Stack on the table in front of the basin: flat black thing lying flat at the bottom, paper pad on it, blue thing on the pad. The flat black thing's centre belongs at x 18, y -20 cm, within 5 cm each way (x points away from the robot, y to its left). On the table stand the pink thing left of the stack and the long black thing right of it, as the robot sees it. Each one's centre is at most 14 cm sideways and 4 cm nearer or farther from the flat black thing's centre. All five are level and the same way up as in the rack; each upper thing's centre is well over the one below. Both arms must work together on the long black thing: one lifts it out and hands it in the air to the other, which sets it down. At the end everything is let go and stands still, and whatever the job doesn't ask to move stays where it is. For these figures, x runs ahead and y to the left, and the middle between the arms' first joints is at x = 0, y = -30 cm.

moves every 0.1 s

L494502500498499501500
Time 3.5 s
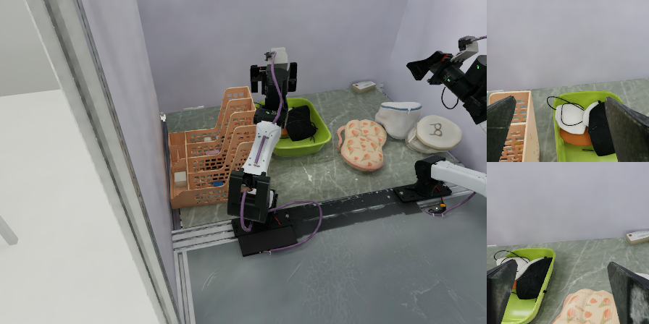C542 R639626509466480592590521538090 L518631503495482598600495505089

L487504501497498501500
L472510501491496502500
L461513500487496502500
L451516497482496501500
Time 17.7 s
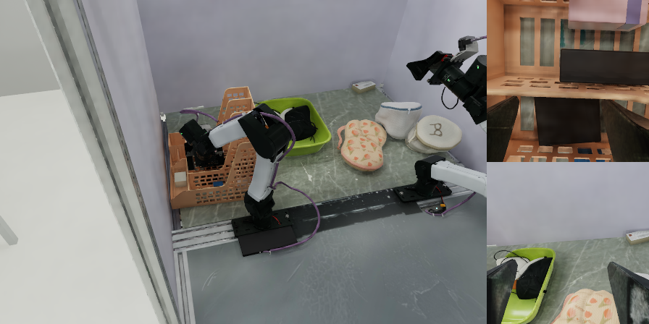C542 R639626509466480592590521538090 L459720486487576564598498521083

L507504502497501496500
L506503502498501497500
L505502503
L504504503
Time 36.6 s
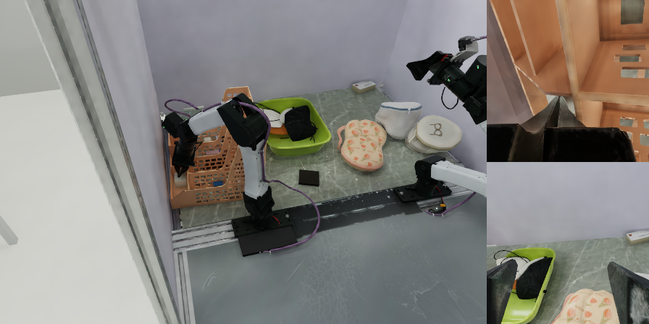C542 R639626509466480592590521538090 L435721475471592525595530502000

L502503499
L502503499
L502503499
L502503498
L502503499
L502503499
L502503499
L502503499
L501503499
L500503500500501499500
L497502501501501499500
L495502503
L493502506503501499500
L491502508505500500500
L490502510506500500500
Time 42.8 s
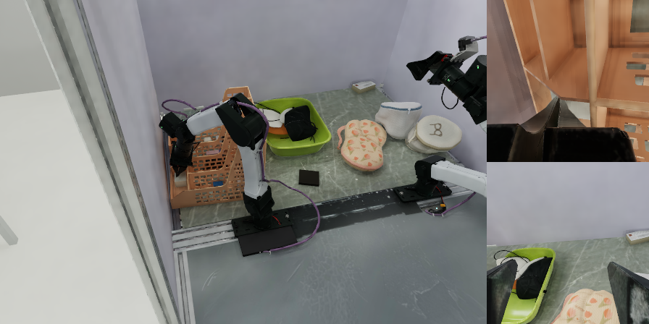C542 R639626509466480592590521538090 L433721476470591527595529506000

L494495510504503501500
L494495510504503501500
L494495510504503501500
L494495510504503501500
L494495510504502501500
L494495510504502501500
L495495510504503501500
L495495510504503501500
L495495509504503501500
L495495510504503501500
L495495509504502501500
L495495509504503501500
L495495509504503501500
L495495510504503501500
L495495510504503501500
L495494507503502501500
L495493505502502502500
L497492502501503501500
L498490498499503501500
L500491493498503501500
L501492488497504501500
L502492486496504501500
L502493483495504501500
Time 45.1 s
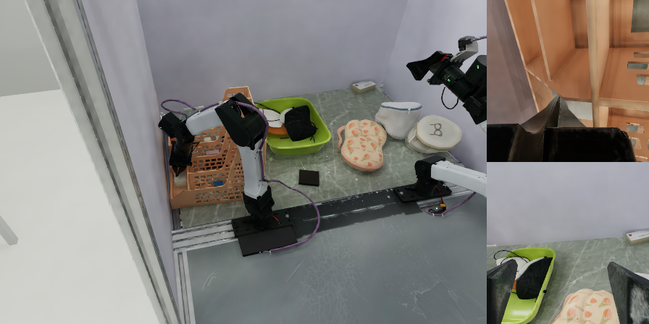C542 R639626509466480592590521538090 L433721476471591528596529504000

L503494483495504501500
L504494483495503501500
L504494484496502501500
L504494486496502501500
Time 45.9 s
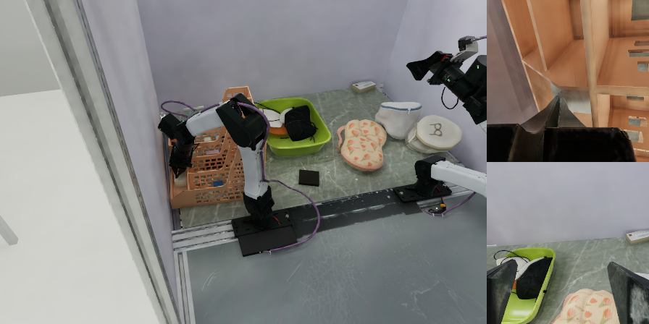C542 R639626509466480592590521538090 L433721473471592527596529502000

L503494490497501501500
L501494494
L498493499
L496493504501501503500
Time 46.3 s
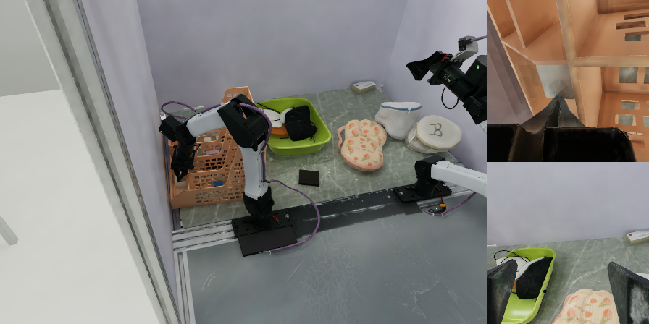C542 R639626509466480592590521538090 L436721469474594522596527500000

L493492507503501503500
L493492507503501504500
L493493507503500503500
L493494507503500503500
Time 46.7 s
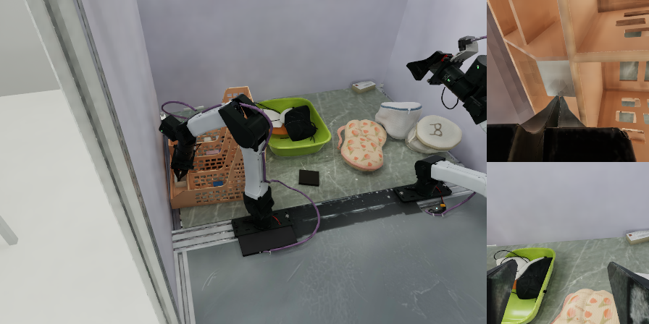C542 R639626509466480592590521538090 L436721469473594522596527499000

L494495507503500503500
L494496507502500502500
L495496506
L496497505
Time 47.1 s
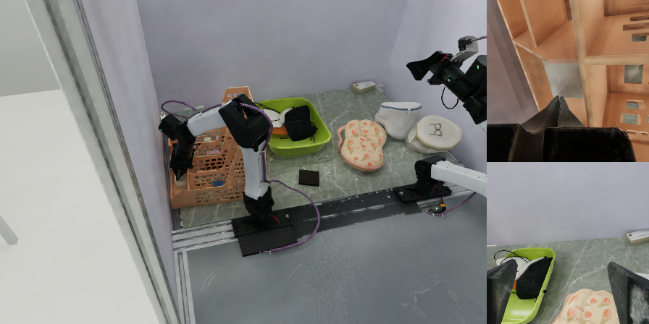C542 R639626509466480592590521538090 L434719470471593524596529500000

L498499503
hold
L501502500
L501502500
L501502500
L501502500
L502503499
L502503499
L502503499
L502503499
L502504499
L502505499
L502506500
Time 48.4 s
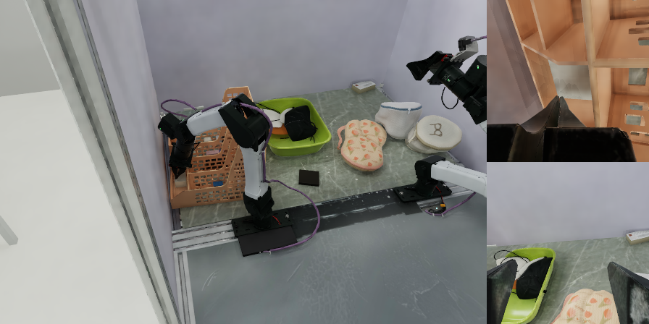C542 R639626509466480592590521538090 L434719471471593524595530500000

L502508501501500499500
L502509501
L502510500
L503511499
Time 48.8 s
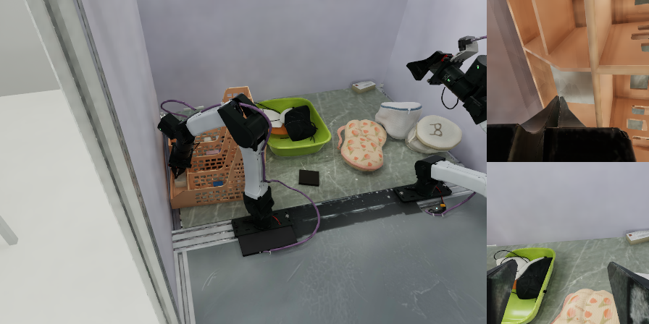C542 R639626509466480592590521538090 L433720472470592525595531500000

L505511498
L505510497
L505508497
L505508496
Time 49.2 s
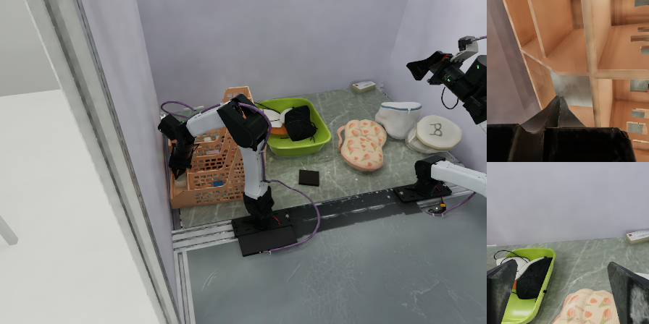C542 R639626509466480592590521538090 L433720472470592525595531500000

L505507496
L506507494
L505506493500501499500
L505505491
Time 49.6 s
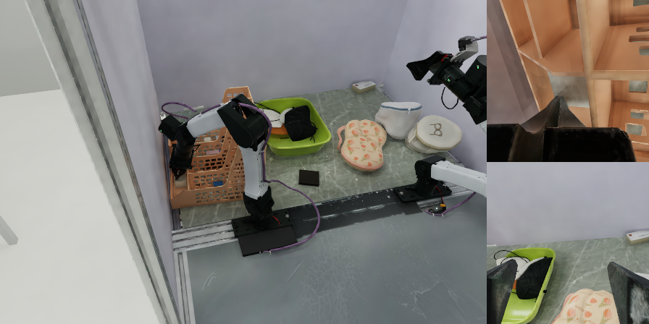C542 R639626509466480592590521538090 L433721472470592526595531500000

L505505489
L506505487500501498500
L506505485
L507505484
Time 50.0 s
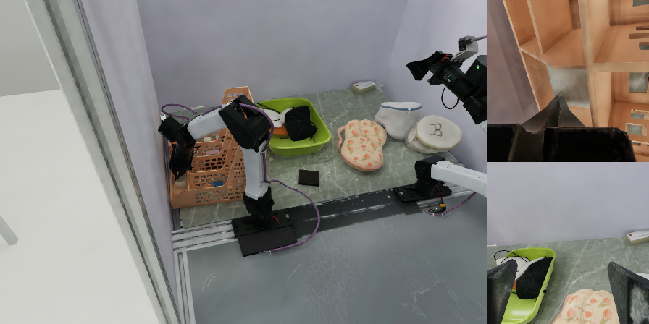C542 R639626509466480592590521538090 L433721471470591529595531501000

L507505482498501498500
L507506481497500498500
L507506480497500498500
L508507481497501498500
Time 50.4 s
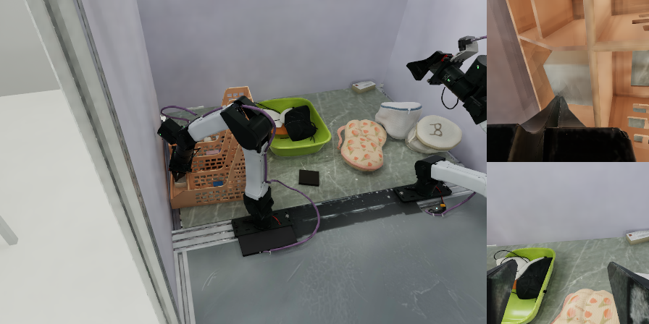C542 R639626509466480592590521538090 L433721469469590530595532502000

L508507483498501498500
L508507484498502498500
L508506486499502498500
L508507487499502498500
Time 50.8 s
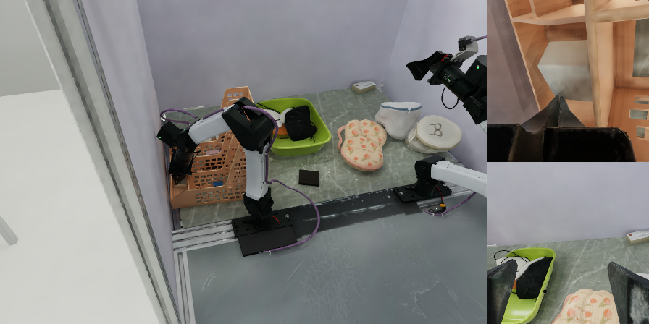C542 R639626509466480592590521538090 L434722466469590530595532502000

L508507487499502498500
L508506490499502498500
L507504494
L504500497
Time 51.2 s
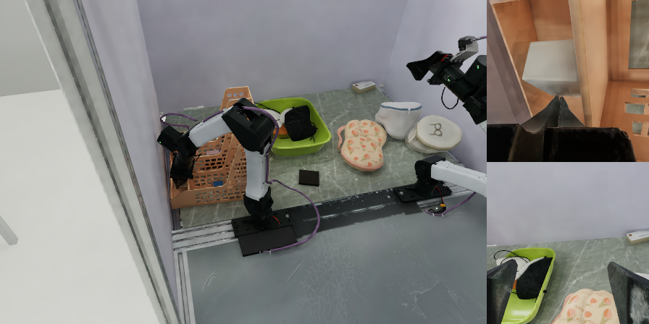C542 R639626509466480592590521538090 L435724463471591529595530502000

L503499497
L503499497
L503499497
L503499497
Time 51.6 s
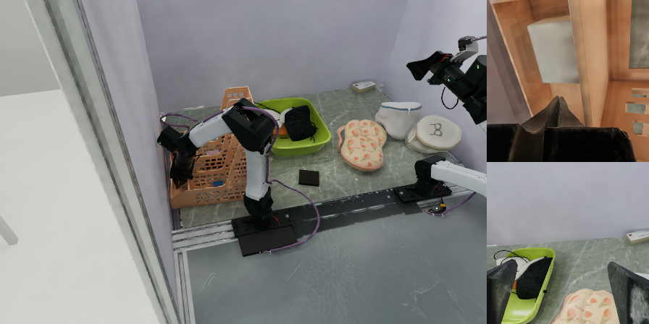C542 R639626509466480592590521538090 L435724463470591529595531501000

L503499498
L503499499
L503500499
L503500499
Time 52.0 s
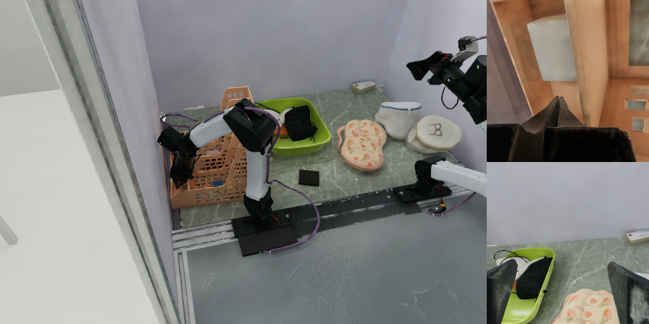C542 R639626509466480592590521538090 L435723463470591530595531500000

L503501499
L503501499
L502501499
L502501499
hold
L501499502498500499500
L501498505497500500500
L500494508495499500500
L499491510492498499500
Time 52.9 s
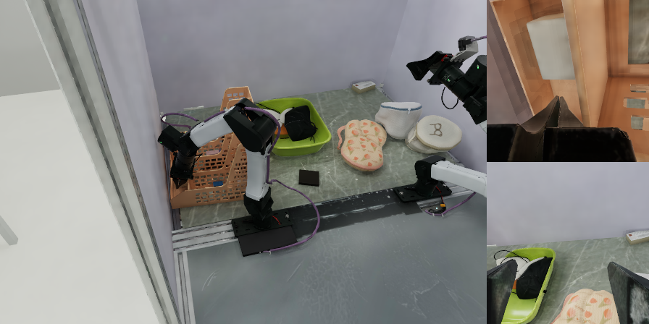C542 R639626509466480592590521538090 L436722463470591528595531499000

L498489516493498499500
L495491518494497499500
L492495515495496500500
L490496514497496501500
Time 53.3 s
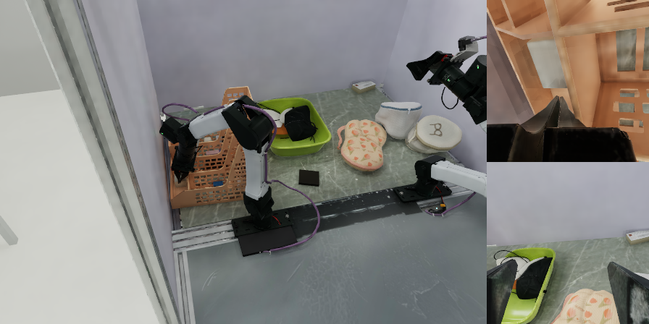C542 R639626509466480592590521538090 L437720467474594524596528496000

L490498512498496502500
L490500511499496503500
L490502509499497503500
L490505509500497503500
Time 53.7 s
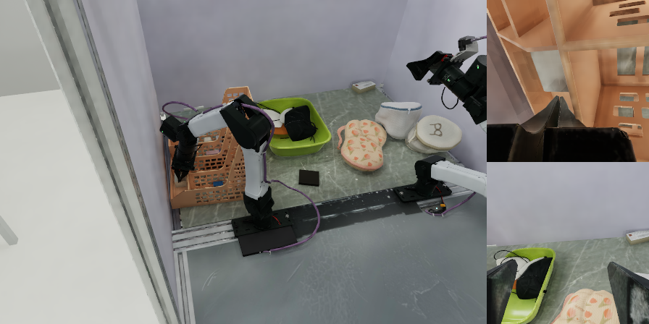C542 R639626509466480592590521538090 L437721468474594522596528497000

L490507509500498503500
L491509508500498503500
L492509508500498502500
L493509507
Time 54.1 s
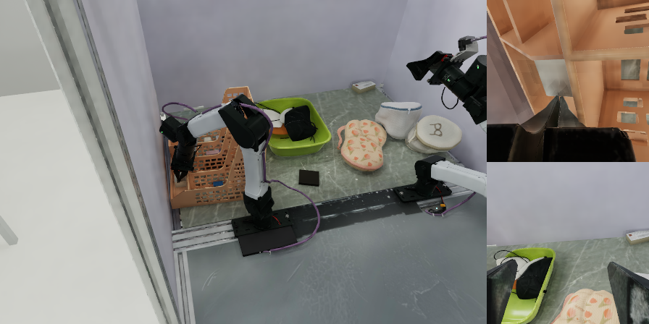C542 R639626509466480592590521538090 L436721469473594522596528498000

L494508506
L495507506
L495507506
L495507506
L495507506
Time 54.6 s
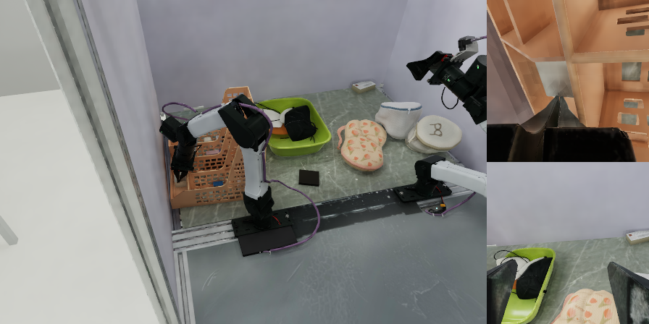C542 R639626509466480592590521538090 L436722469472594521596529498000

L495507506
L495507506
L496507506
L496507506
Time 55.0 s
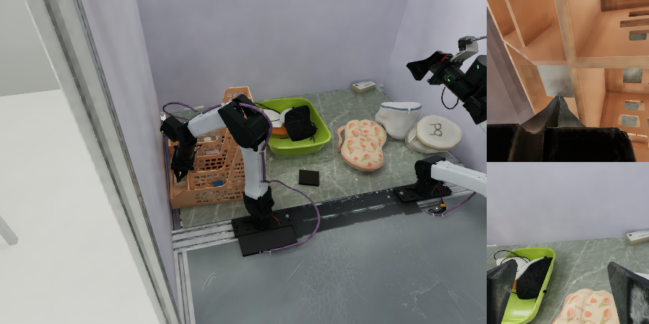C542 R639626509466480592590521538090 L435722469471594520596530499000

L496507506
L496507505
L496507505
L496507506
L496507506
L496507506
L496507505
L497503505
L497499505
L497496506
L496492506
L496492507
L495492508
L495493508
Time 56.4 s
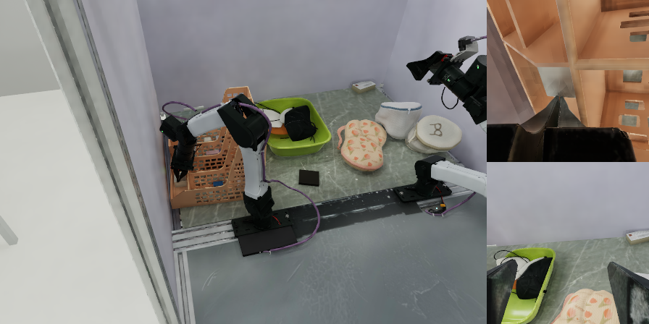C542 R639626509466480592590521538090 L435721469472594520596529499000

L495494508
L495494507
L495494507
L495495507
L495496507
L496498506
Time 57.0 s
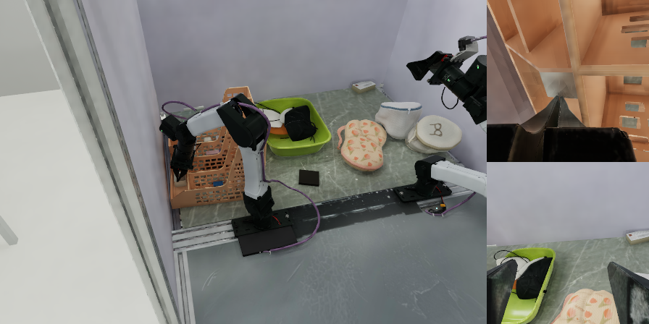C542 R639626509466480592590521538090 L435721470472594520596529499000

L496501505
L497503504
L497505504
L497506504
L497507504
L497507503
L497507503
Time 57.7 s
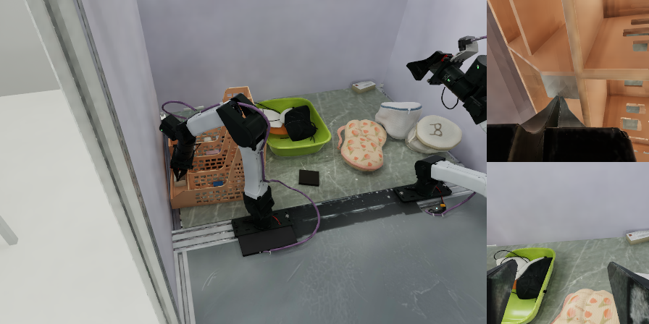C542 R639626509466480592590521538090 L435721470472594520596529499000

L498507503
L498507503
L498507503
L499507502
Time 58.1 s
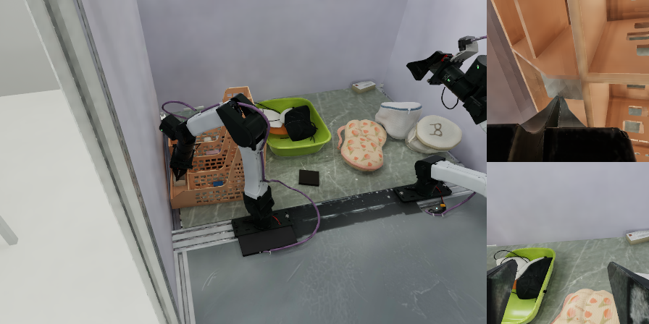C542 R639626509466480592590521538090 L434721471471593521595530499000

L500507501
L501507500
L502507499
L502507499
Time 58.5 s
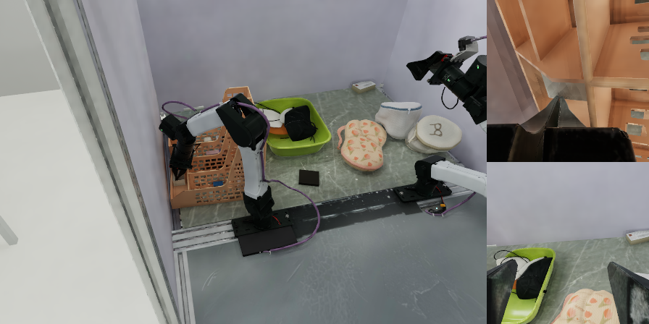C542 R639626509466480592590521538090 L433721471470593521595531499000

L503507499
L503507498
L503507498
L502507496
L501507494500499498500
L501507492
L502507490
L503508490
L503508488
L503509486
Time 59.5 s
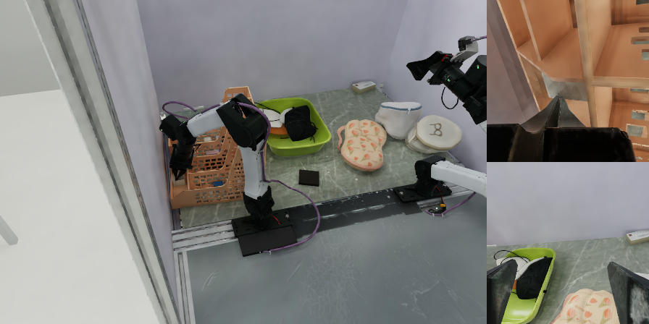C542 R639626509466480592590521538090 L433721471469592523595532500000

L504509484500500498500
L504509482
L504510480
L505510480497500497500
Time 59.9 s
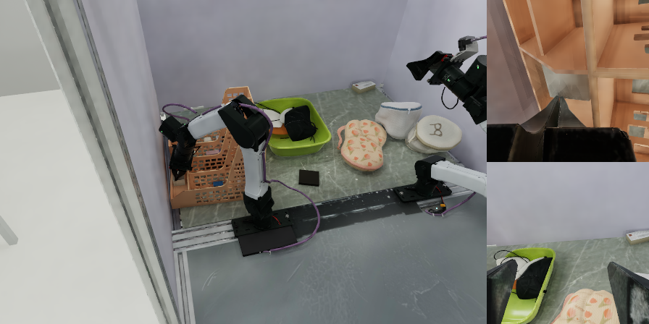C542 R639626509466480592590521538090 L433721471468591526594533501000

L506511480496500497500
L507510481495500496500
L507510481495500496500
L507510481495500496500
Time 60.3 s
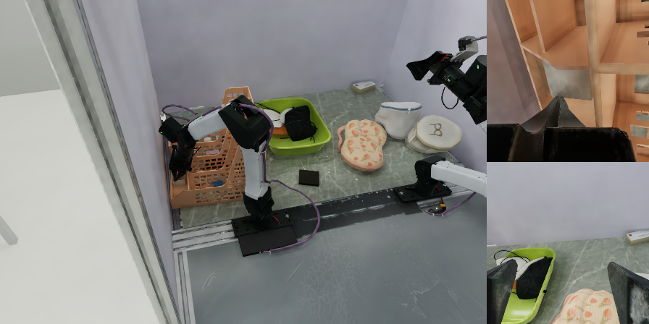C542 R639626509466480592590521538090 L433721471467590527594534501000

L507510481495500496500
L508510482494499496500
L508510482494499495500
L508510482494499495500
L508510482494499495500
L508510482494499495500
L508510482494499495500
L508510482494499495500
L508510482494499495500
L508510482494499496500
L500500500500500500500
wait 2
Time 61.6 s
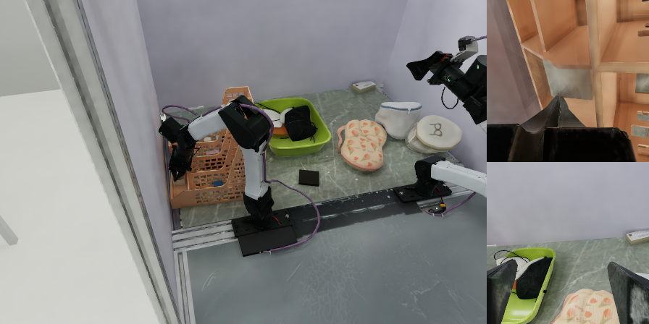C542 R639626509466480592590521538090 L432721471467590528594534501000

L499500497
L500501497
L500501497
L500501498
L500500498
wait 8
L501498499
L501495499
L502488501
L504480503500501499500
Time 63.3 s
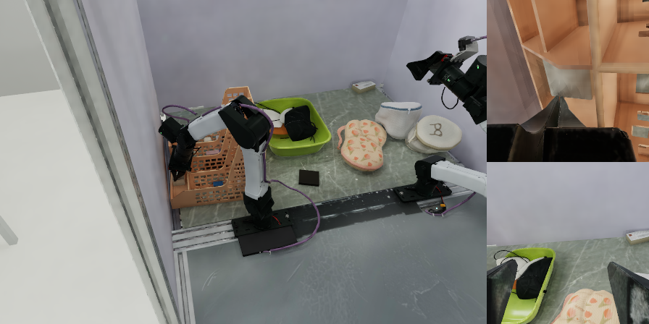C542 R639626509466480592590521538090 L433721470468591527594533500000

L504469503
L500457503500501502500
L497451504501500504500
L498450504502500505500
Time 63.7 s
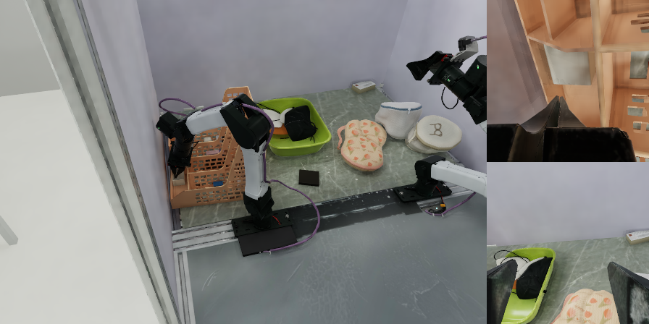C542 R639626509466480592590521538090 L433716470471592525596530500000

L500456503502500505500
L501462502502500505500
L501470503502500505500
L499474503502500505500
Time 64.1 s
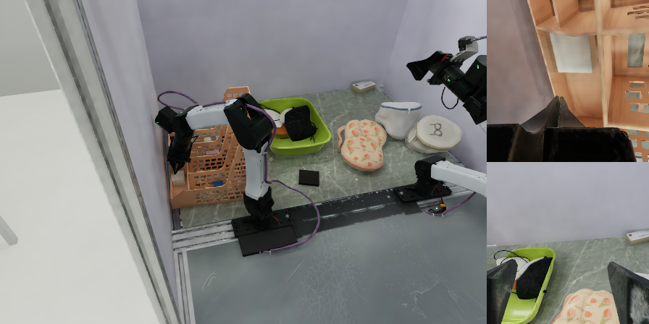C542 R639626509466480592590521538090 L434711470473593525596528499000

L498475504503500506500
L496474505503500507500
L495474506504500507500
L495474506504500508500
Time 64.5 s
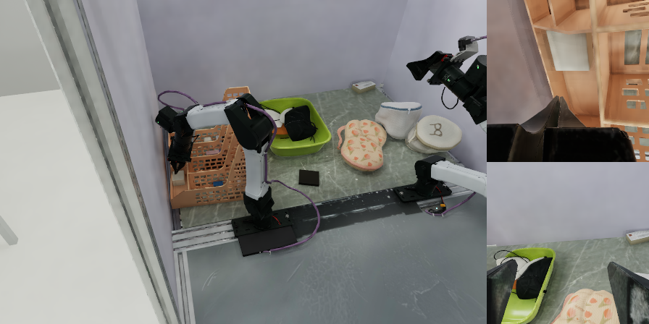C542 R639626509466480592590521538090 L435710470472593525596529499000

L494476506503500507500
L496485503502500505500
L497495501
L500503498
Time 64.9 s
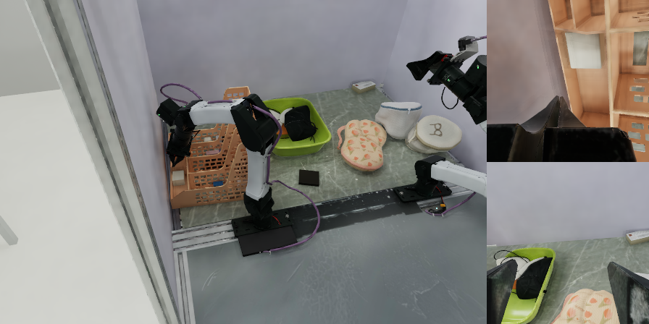C542 R639626509466480592590521538090 L433704471467590528594535499000

L500504498
L501504498
L501504499
L501504499
L501504499
L501504499
L501504499
L501504499
L501504499
L503503500502499498514
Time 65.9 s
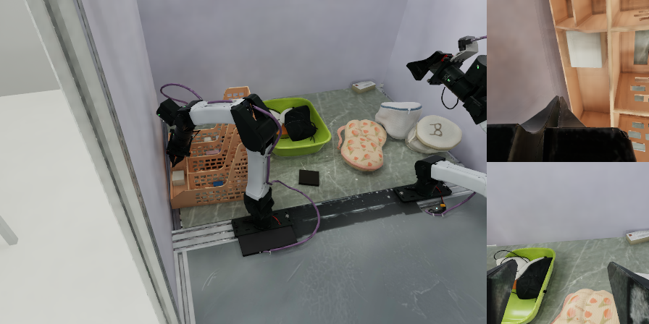C542 R639626509466480592590521538090 L433704471467590527594535500000

L505502501505499496508
L511500507511499493524
L517496514518499490516
L522494518523499488534
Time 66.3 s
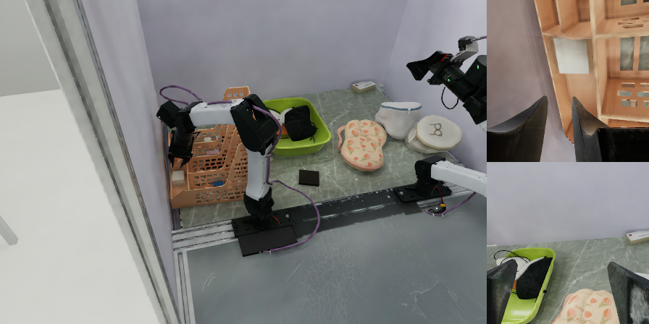C542 R639626509466480592590521538090 L437706473473590533596528503027

L524489521526498487522
L522488525529499487535
L520490527530499487522
L517494527529499488533
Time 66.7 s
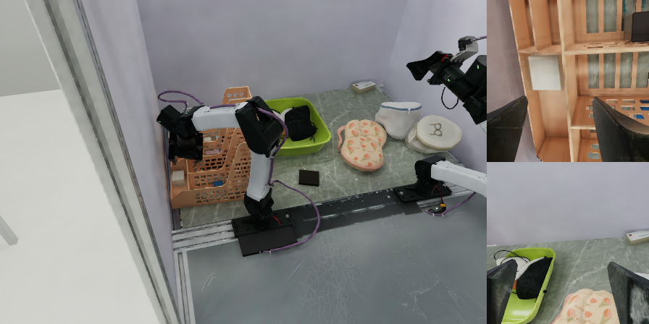C542 R639626509466480592590521538090 L443706477483584551599513511067

L515494527529500489519
L510490524525500492519
L505487521521501495507
L500484516516501498505
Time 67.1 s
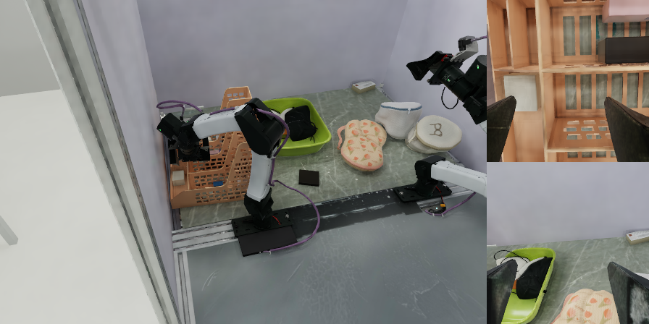C542 R639626509466480592590521538090 L447708481490575565599501514089

L499485512512501501500
L499487508509501501500
L499489506507501502500
L498488505506501502500
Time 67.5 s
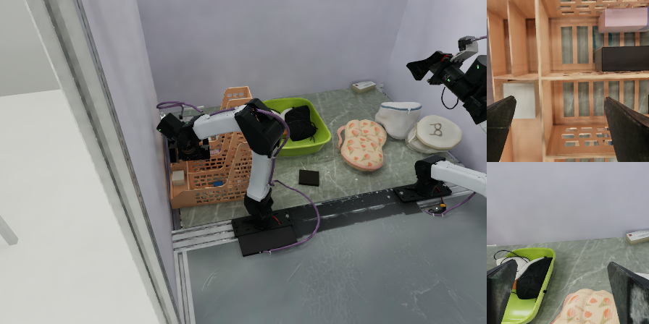C542 R639626509466480592590521538090 L447707483490573568599499514089

L498489504506501502500
L499490503505501502500
L499493502503501501500
L500497502
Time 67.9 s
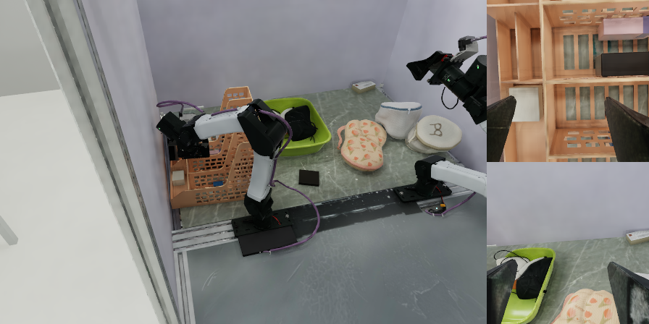C542 R639626509466480592590521538090 L447704484490569572599501514089

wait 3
L498504499
L498506499
L499512501
L500518503498501500500
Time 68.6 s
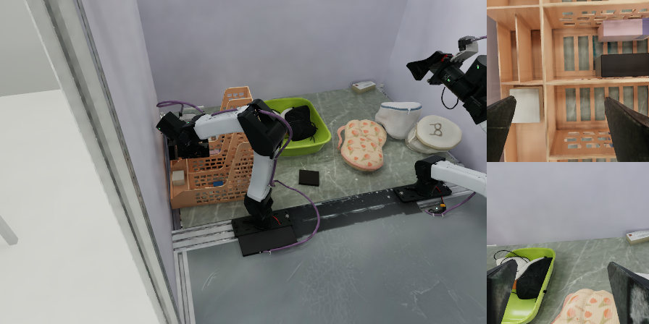C542 R639626509466480592590521538090 L446704484489568572599501514089

L500526503
L499531503
L497530503
L497527504
